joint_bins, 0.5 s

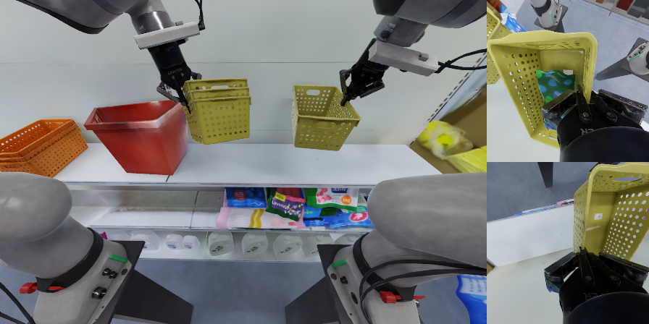R joints -2 -37 -2 -148 11 121 2, 397 -365 326, 18 17 -97, 16 97 20, 3. L joints 1 -22 -22 -131 -30 100 -42, 333 114 332, -27 -31 -91, -53 84 -13, 8. Camera -131 -54 557, 72 2 -69, 2 -100 -1

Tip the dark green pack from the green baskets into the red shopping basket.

128 128 128 128 128 128 128 0 136 119 146 126 105 110 98 0
